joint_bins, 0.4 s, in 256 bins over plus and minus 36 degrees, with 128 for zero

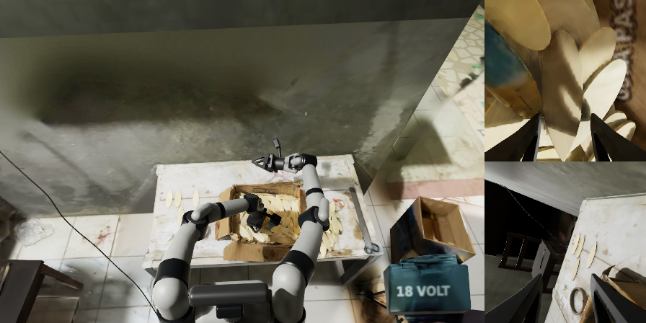R joints -56 23 -30 -42 70 57 -54, 609 -109 255, 31 91 -27, 31 -37 -88, 42. L joints -64 -10 -91 -54 15 29 -66, 388 -104 40, -30 -1 -95, -88 40 27, 43. Camera -128 -41 1332, 57 -1 -82, -4 -100 -2

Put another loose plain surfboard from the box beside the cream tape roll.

128 128 128 128 128 128 128 122 128 128 127 128 127 128 129 99
